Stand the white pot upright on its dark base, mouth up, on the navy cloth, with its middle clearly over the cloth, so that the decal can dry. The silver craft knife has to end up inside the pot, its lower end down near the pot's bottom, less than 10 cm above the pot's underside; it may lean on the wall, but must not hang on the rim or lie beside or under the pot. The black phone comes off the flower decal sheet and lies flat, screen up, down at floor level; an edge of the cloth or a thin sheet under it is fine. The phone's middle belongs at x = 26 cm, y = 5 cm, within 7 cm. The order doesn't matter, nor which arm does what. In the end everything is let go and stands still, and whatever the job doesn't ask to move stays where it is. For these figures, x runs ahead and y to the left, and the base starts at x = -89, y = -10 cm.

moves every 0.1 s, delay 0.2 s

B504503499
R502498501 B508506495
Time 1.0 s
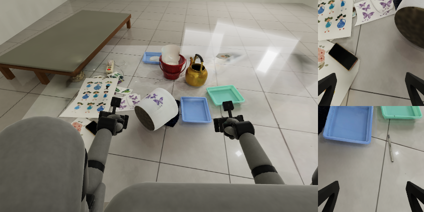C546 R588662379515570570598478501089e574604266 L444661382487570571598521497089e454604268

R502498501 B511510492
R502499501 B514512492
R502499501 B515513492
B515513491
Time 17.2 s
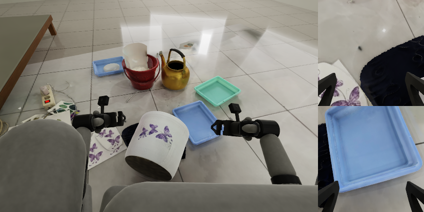C546 R574657365468576557595530513089e580604256 L448655377530569566595469490089e449603264

R485497478494496517500 L503499490497502481500
R483498479494495518500 L504496492498502482500
R484498479493496518500 L505496493498503482500
R485498480493496517500 L506496493498503482500
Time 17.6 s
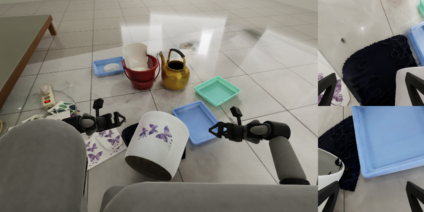C546 R567654357446569548583554516089e583604254 L451654373549561562583445489089e447602264

R484500480493496517500 L504496493498502482500
R483502479493496518500 L506496492498501482500
R482502479493496518500 L508497492498502482500
R480503480493496518500 L510498491498502481500
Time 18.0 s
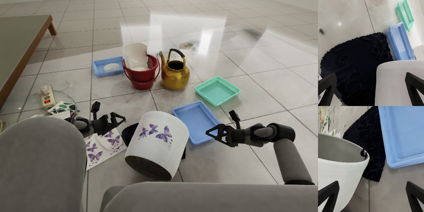C546 R559651350427556539566574516089e584603253 L454653369566548558565425488089e444601265

R477503480492495518500 L510499491498502481500
R473504481492495518500 L514500490498502481500
R474503484493495517500 L516502489498503482500
R484500492497497510500e506496504 L511501493499502489500
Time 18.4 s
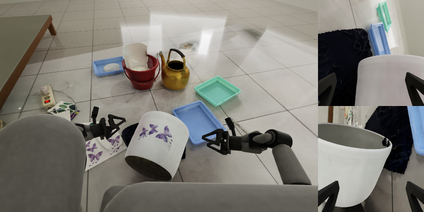C546 R550652342413539530544589512089e586602253 L458652365578530555543410489089e443599267

R487500494497498509500e506496504 L508501494499501491500
R489502494497498509500 L510500494499501489500
R485504491496498510500 L511503492498501489500
R490503494498498507500 L508503495499501493500
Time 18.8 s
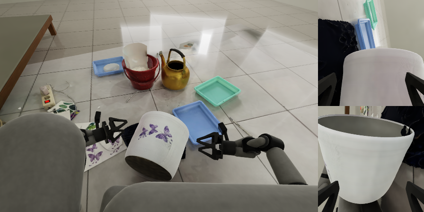C546 R542651338406525523527596508089e587602255 L462651362583517553526404490089e443599268

R492501497498499506500 L506500497500501494500
R492500498499499505500 L507500497500501493500
R492501497499499505500 L507501497500501494500
R492502496498499505500 L506501498500501495500
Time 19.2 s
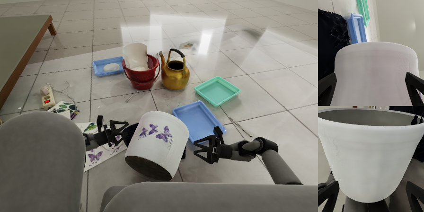C546 R538652335403517520518598505089e587601256 L465652359585510551516402492089e443598269

R493502497498499505500 L506500499500501495500
R493501498499499505500 L505501499500500495500
R492501498499499504500 L505501498500500495500
R495501500 L505501499500500497500
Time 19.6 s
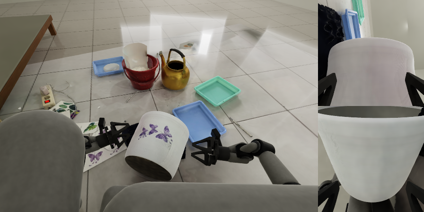C546 R535652333402511518511599502089e586601257 L467652358586504550509401493089e443598270

R497501500e502498504 L504501501
L502500501
L502500501
R504505500 L502501501
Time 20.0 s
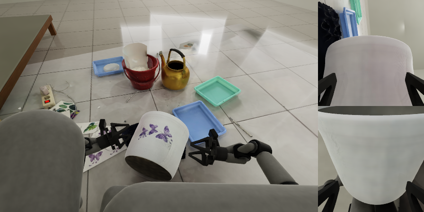C546 R532651333402507518507600502089e586601258 L467652357587502550506400494089e443597271

R503504501 L502501501
R501502501
hold
hold
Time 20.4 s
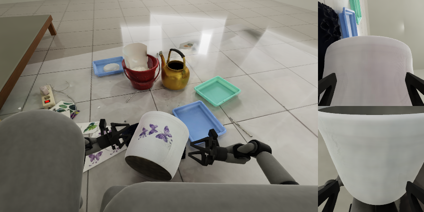C546 R533651333402507518507600502089e586601258 L468652357587501550505400493089e443598271

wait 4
R493504498 L504504496500501500500
R485506497500501500500 L509506492
R481506497 L512507489500502500500
R481505496 L511509488
R484503497501501502500 L508509489
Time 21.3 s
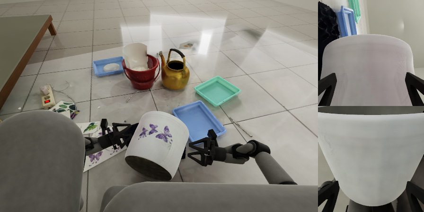C546 R531654333402509518510600502089e585601258 L470652357587500549505400492089e444598270

R487500500 L507505493
R488500501 L507503495
R489499502 L507502496
R492499502 L504503496
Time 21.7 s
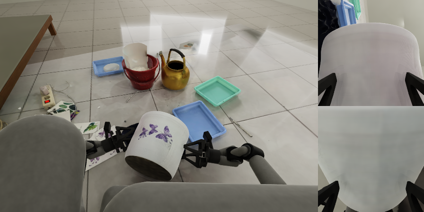C546 R526655333402508520509600502089e582603256 L473654354588501548505400492089e445600266

R492499502 L505503495
R489499502 L507502495
R489499502 L508502495
R491499501 L509503494
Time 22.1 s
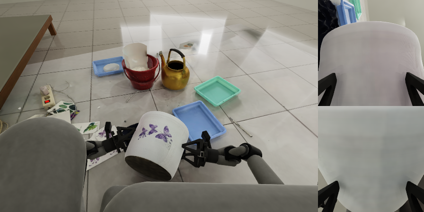C546 R525655333402508520508600502089e581604257 L474654354587501549507401491089e446601265

R492499501 L510503494498502498500
R492499501 L511503494498502497500
R492499501 L511504494498502497500
R492499501 L511503494498502498500
R492499500 L511503494498502498500
R492499500 L511503494498502498500
